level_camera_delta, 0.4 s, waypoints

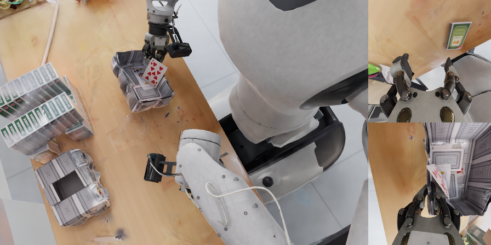R -98 776 480, -14 77 -62, -78 -47 -41, 7. L 29 741 128, 1 100 7, 17 -7 98, 81. Camera 852, 0 94 35, 100 0 0

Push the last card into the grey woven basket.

R494487497514499472493 L500500500500500500501
